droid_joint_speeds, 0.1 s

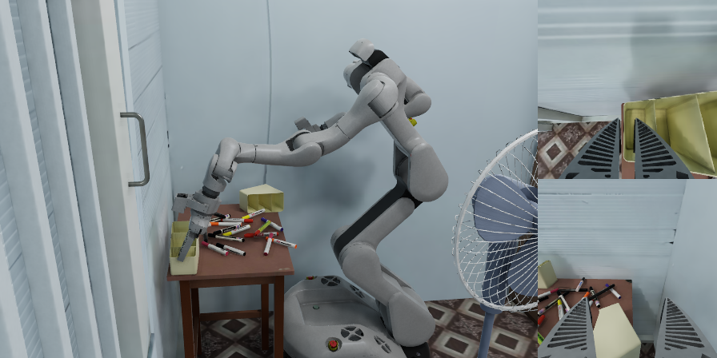R joints -129 3 8 -162 4 -17 6, 329 -254 236, 92 1 -40, 1 -100 0, 119. L joints 5 -7 -23 -59 68 68 -52, 692 316 74, 41 -2 -91, -4 -100 1, 22. Camera 559 1782 870, -10 -93 -34, -99 11 0

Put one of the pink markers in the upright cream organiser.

[0.00, 0.00, 0.00, 0.00, 0.00, 0.00, 0.00, 0.01, 0.26, 0.21, 0.49, -0.61, 0.42, 0.33, -1.09, 0.72]
